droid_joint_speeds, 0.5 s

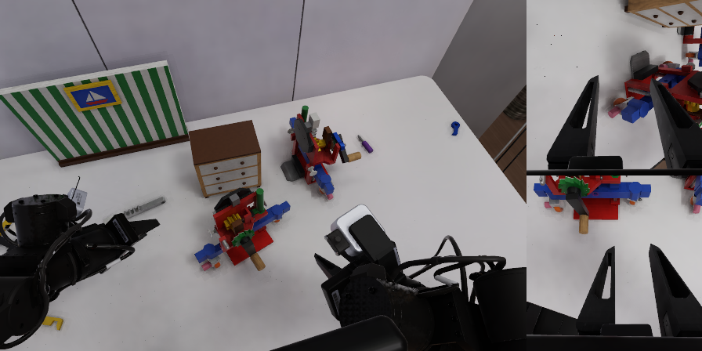R joints 73 82 -69 41 -40 42, 187 -104 198, 72 23 -65, 31 -95 0, 26. L joints -16 93 -50 1 -26 -41, 335 162 104, 46 -60 -66, 7 -71 70, 40. Camera 58 25 663, 51 -13 -85, -26 -97 0

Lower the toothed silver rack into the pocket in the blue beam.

[0.00, 0.00, 0.00, 0.00, 0.00, 0.00, 0.72, 0.15, 0.15, -0.22, 0.30, 0.02, -0.49, 0.58]
